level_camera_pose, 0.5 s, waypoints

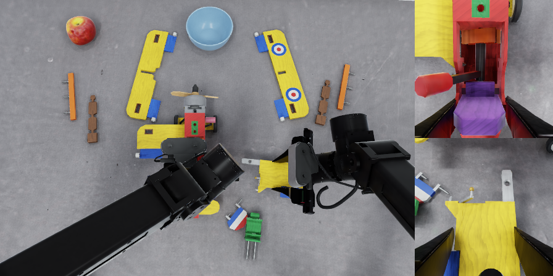R 156 712 161, -64 77 7, 10 0 99, 59. L -26 691 163, 0 90 43, 100 0 1, 44. Camera 766, 0 95 32, 100 0 0
R539678290436577507510500599059 L494673291500590543600500501044

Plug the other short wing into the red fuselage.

R522675310435575513500482598048 L494673291500590543600500501032
